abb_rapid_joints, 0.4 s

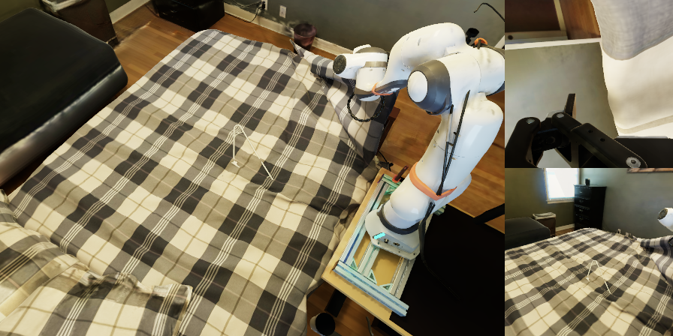R joints -25 13 -19 -123 -78 125 39, 316 -546 385, -40 -79 -47, 23 41 -88, 88. Camera 228 586 1203, 29 -41 -86, -81 -58 0
MoveAbsJ [-25.1,13.4,-19.4,-123.2,-77.9,124.7,38.9], vmax, fine, tool0;
g_MoveTo 88.0;

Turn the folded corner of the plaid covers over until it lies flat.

MoveAbsJ [-30.8,23.7,-20.4,-112.6,-72.0,130.5,33.5], vmax, fine, tool0;
g_MoveTo 87.9;
